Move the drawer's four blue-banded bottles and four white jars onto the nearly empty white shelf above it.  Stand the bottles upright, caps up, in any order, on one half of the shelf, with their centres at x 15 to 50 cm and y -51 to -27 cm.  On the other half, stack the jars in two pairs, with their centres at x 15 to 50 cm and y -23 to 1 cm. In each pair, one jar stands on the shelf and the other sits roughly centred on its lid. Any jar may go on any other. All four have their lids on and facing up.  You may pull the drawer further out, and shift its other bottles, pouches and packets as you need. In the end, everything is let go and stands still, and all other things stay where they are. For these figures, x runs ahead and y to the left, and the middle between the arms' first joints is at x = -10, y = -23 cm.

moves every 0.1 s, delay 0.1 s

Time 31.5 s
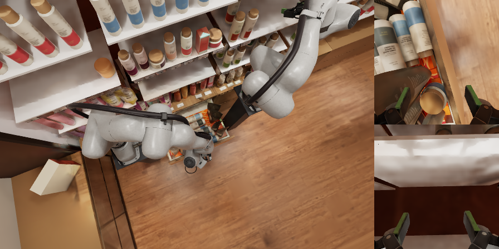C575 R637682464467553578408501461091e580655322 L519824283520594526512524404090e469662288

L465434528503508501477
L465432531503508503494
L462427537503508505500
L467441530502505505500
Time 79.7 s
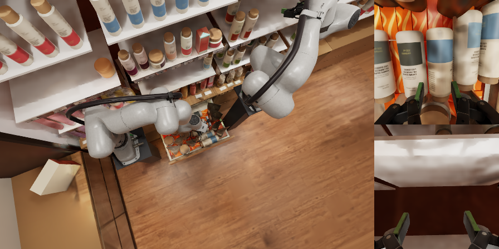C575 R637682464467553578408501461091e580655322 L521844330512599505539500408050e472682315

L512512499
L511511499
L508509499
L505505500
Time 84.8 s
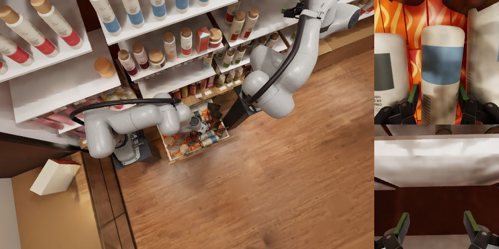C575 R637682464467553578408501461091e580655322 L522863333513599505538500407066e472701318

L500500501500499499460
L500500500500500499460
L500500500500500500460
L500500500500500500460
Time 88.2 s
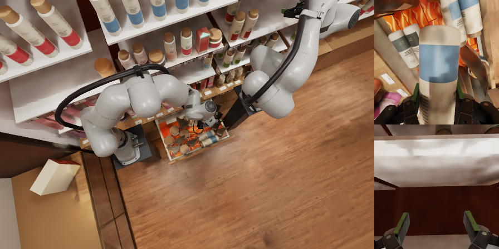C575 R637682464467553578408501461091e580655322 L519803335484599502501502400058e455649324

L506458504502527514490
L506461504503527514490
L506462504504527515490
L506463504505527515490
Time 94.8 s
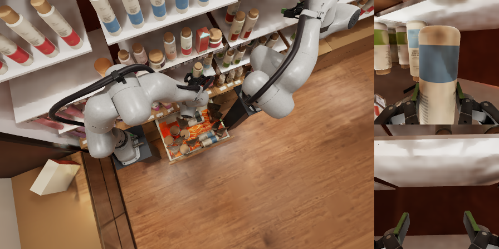C575 R637682464467553578408501461091e580655322 L517746411521515597402503520058e448636314

L513520535496500497490
L512520532497500497490
L512519529498501498490
L510517522498501498490
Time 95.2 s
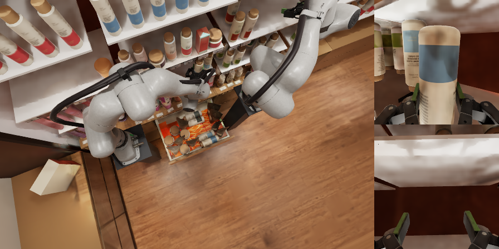C575 R637682464467553578408501461091e580655322 L519748420520517597402505520058e450640319

L509518520498501498490
L508518517498501498490
L507517516498501498490
L506517516498501498490
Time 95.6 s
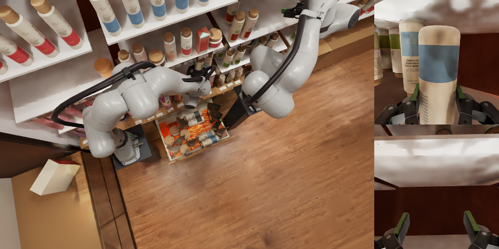C575 R637682464467553578408501461091e580655322 L521749425520516597402505520058e452643321

L505517514497501498490
L504519512497500498490
L504520510497500498490
L504521509498500498490
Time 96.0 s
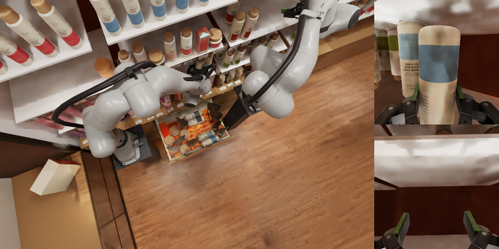C575 R637682464467553578408501461091e580655322 L522750428520517596402504520058e453644322

L503520507498501498490
L503518506498501498490
L502515506498500498490
L502513506498500497490
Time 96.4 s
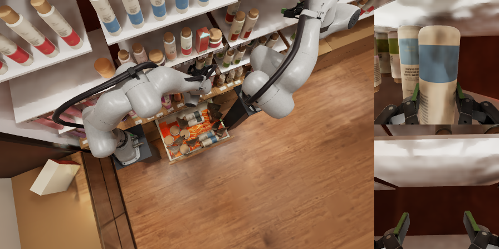C575 R637682464467553578408501461091e580655322 L522752428521517596402504520058e454646323

L502512506498500497490
L501512505498500497490
L501512505498500498514
L501510503498500499513
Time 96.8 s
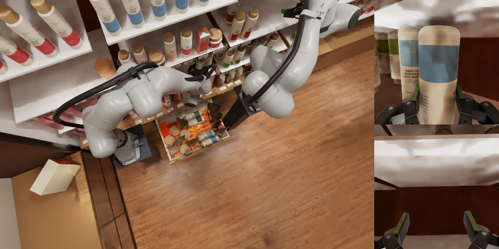C575 R637682464467553578408501461091e580655322 L522754429521517596402506520058e454647324

L502506501499500500513
L502502499499501500509
L500503497
L498505496
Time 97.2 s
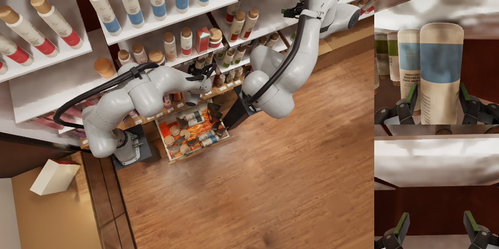C575 R637682464467553578408501461091e580655322 L523754431521517596402507520071e455648324

L497504497
L497503497
L497502498
L497501498
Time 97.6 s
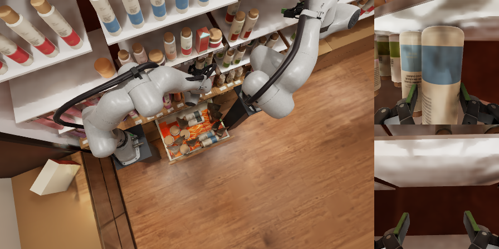C575 R637682464467553578408501461091e580655322 L523755430522518596402507521070e455648325

L497501498
L498500498
L499499499
L499498499
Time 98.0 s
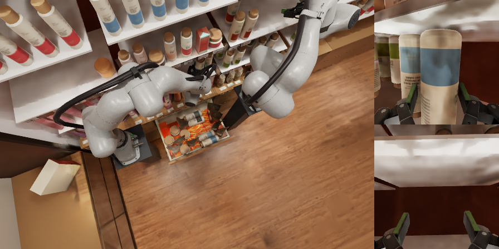C575 R637682464467553578408501461091e580655322 L523756430521519596402507521070e454648325

L499497500
L499497500
L499497500
L499498500
L499498500
L499498500
L499498500
L499498500
L500498500
L500498499
L498497490
L496497482
L494496472
L493495465
L492495461499498500500
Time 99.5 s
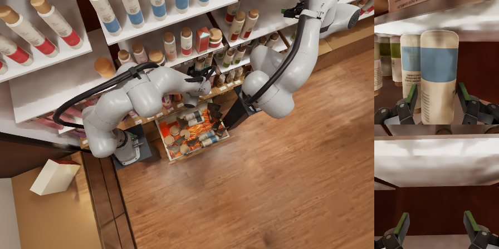C575 R637682464467553578408501461091e580655322 L522756426522518596402507521070e454647323

L491496461498497501500
L489500458493492502500
L488504456489488504500
L489508456484485506500
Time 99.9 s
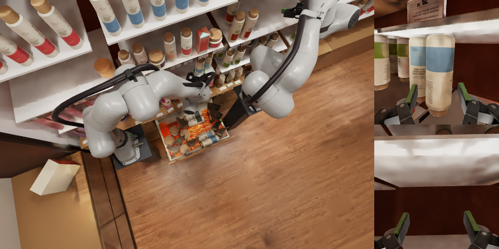C575 R637682464467553578408501461091e580655322 L520756415519521596402508518070e452643319

L491511456481484507500
L493514458479483506500
L494516461478482505500
L497518463478482503500
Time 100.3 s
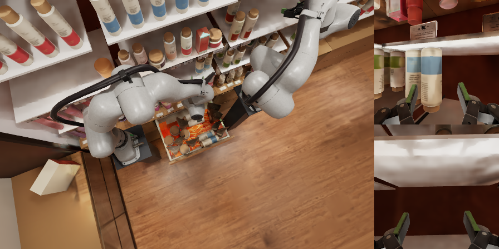C575 R637682464467553578408501461091e580655322 L516759402502538593400504500070e450639316

L501520465477482502500
L505522467477482500500
L507524469477482499500
L509525470478481497500
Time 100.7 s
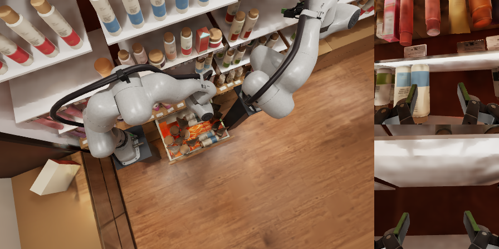C575 R637682464467553578408501461091e580655322 L513764390484556581402501480070e449638315

L510527470478481497500
L512530470479480496500
L513533471479480496500
L515536471480480495500
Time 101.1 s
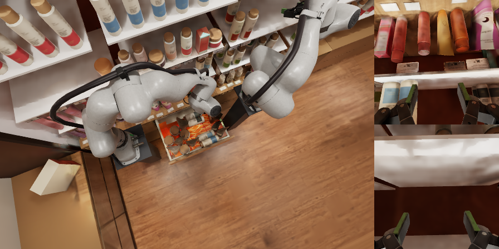C575 R637682464467553578408501461091e580655322 L513769380472571564408499461070e449638317

L516538471480479495500
L517539471481479494500
L519539471481479493500
L520539472481478492500
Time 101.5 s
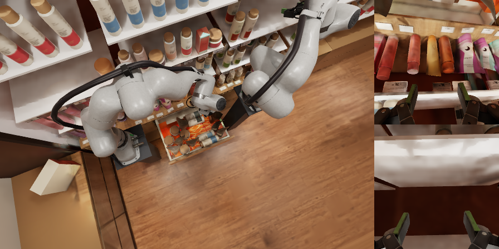C575 R637682464467553578408501461091e580655322 L513776372465583544418496443070e450641321

L522539471482478491500
L524540472483477489500
L525541471484476488500
L526543471485475487500
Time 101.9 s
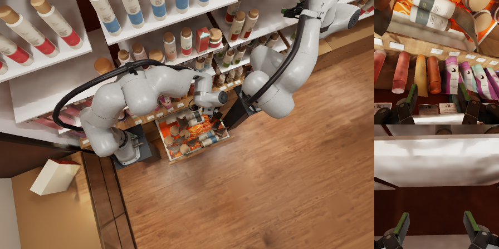C575 R637682464467553578408501461091e580655322 L515784363464590524431492428070e452645326

L527543471485475487500
L529543471486474486500
L529543471487474486500
L530544471489474486500
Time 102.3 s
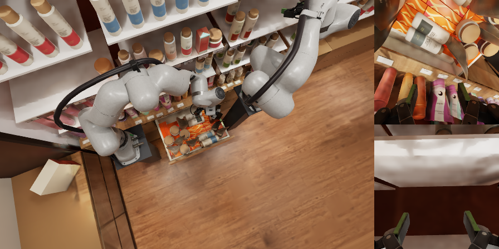C575 R637682464467553578408501461091e580655322 L519794355472596505448489415070e453650330

L529544471490474486500
L528545469491473485500
L527544469492473485500
L525544469494472485500
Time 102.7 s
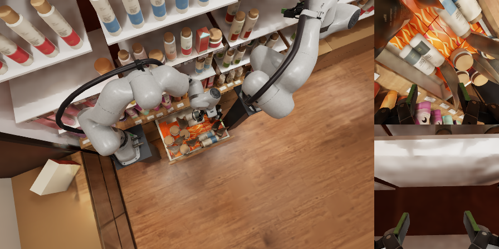C575 R637682464467553578408501461091e580655322 L524805347485599493469488406070e454656334

L525544470495472485500
L525544470497472486500
L524544470499472487500
L520534479500479491500
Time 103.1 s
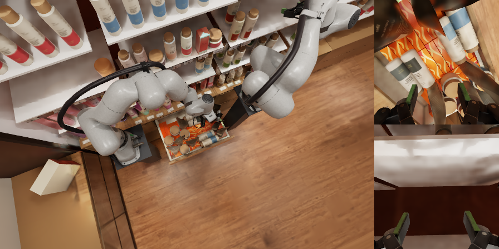C575 R637682464467553578408501461091e580655322 L530816338501599488492488401070e457662335

L519534481503480492500
L520535482505478492500
L517529488504482493500
L516534485506481494500
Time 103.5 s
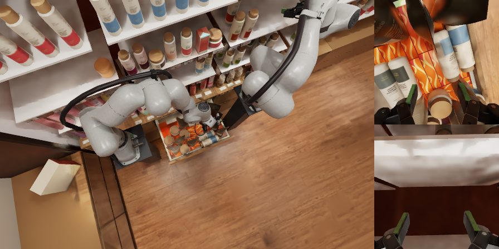C575 R637682464467553578408501461091e580655322 L533825330511599491511489401070e463669330

L515536484507480495500
L515532490507482495500
L511533490508485496500
L508531493507487496500
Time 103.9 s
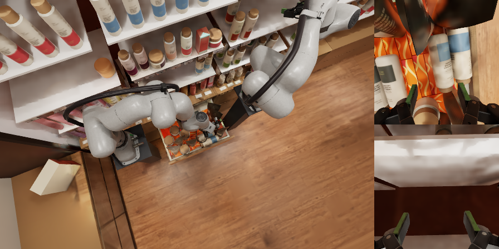C575 R637682464467553578408501461091e580655322 L534832323515599498527494404070e469674319

L505529497507489496500
L505523502506492496500
L506522505505494497500
L507521507504495497500
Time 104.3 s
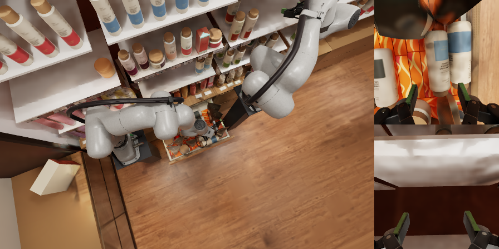C575 R637682464467553578408501461091e580655322 L533838319516599504535498406070e473678309

L508520508503496497500
L508518508503497497500
L509518508503497497500
L509518507503497497500
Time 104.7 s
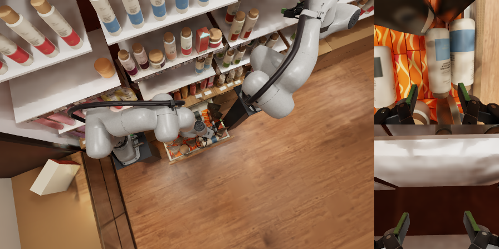C575 R637682464467553578408501461091e580655322 L532841319516599505537499407070e474681307

L510519507503497497500
L510520506503498497500
L510517507503498497500
L510515507502498497500
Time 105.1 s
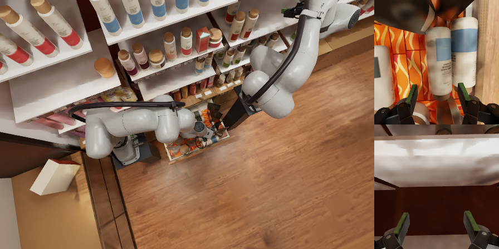C575 R637682464467553578408501461091e580655322 L532843319516599505537499407070e474683306

L510512507502498497500
L510510507502498497500
L509509507502498497500
L509509507502498498500
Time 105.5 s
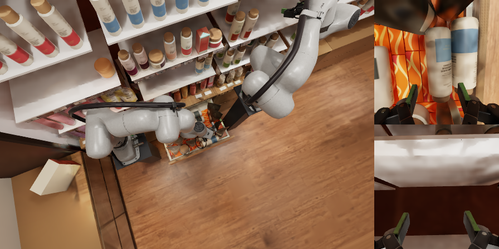C575 R637682464467553578408501461091e580655322 L533844319517598505537499407070e475685306

L507509506502499498500
L505508504
L503505502
L501502501
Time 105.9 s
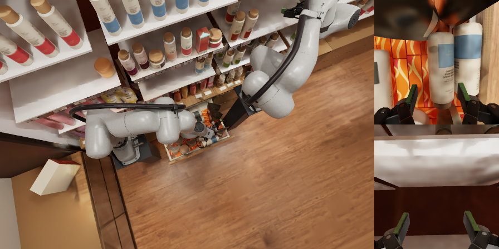C575 R637682464467553578408501461091e580655322 L534847321518598507539499408070e475687305

hold
L500497501
L499497500
L498497500
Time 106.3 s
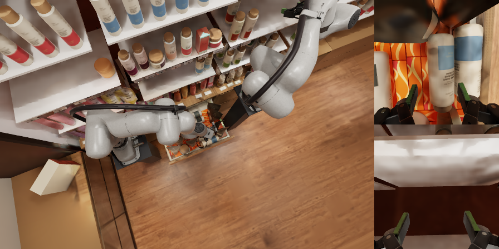C575 R637682464467553578408501461091e580655322 L535847321519598508539500408070e475689305

L498497499
L498497499
L498497499
L498497499
L498497499
L497504500
L497510500
L497517500
L497524500
L498528500
L501530501
